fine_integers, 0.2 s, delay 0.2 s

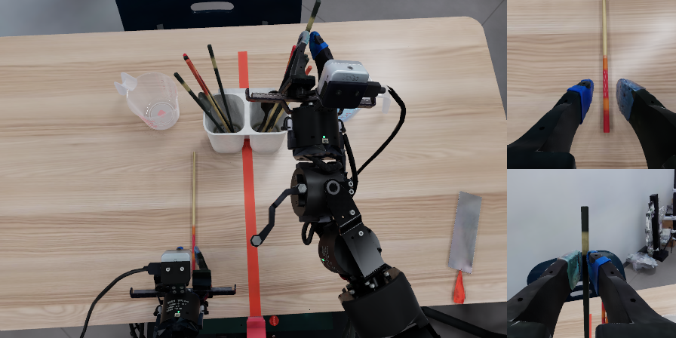R 438 -81 318, 99 -1 11, 1 -97 -23, 5. L 204 113 43, 81 -1 -58, -2 -100 -1, 21. Camera 140 7 754, 28 -2 -96, -5 -100 1
43773,-8122,31848,-19819,2431,-22105,493,20366,11256,4304,-27955,335,-14323,2078

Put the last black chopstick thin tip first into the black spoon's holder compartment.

44762,-7753,32006,-18869,2331,-23099,0,18910,10950,3531,-28384,219,-13621,2222
